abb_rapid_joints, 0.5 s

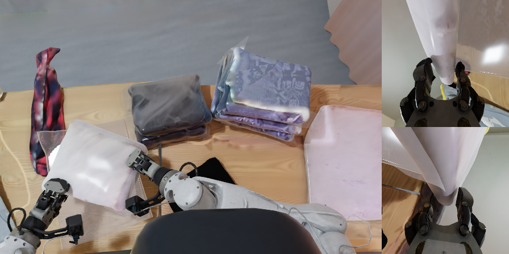R joints -51 -73 16 -104 -132 -38 29, 359 161 157, 50 68 -54, 31 44 84, 55. L joints 96 13 -30 -120 116 42 -17, 287 377 158, 81 -32 -49, -45 18 -87, 53. Camera 180 10 1051, 30 -1 -95, -4 -100 0
T_ROB_R: MoveAbsJ [-51.3,-72.8,16.3,-104.5,-131.9,-37.7,28.9], vmax, fine, tool0;
T_ROB_R: g_MoveTo 55.2;
T_ROB_L: MoveAbsJ [96.3,12.9,-30.3,-120.0,115.9,42.2,-16.8], vmax, fine, tool0;
T_ROB_L: g_MoveTo 52.6;

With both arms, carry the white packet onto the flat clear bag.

T_ROB_R: MoveAbsJ [-52.9,-78.4,9.1,-93.7,-135.2,-28.5,29.2], vmax, fine, tool0;
T_ROB_R: g_MoveTo 18.1;
T_ROB_L: MoveAbsJ [98.5,2.8,-28.5,-105.9,118.4,45.7,-11.5], vmax, fine, tool0;
T_ROB_L: g_MoveTo 16.1;
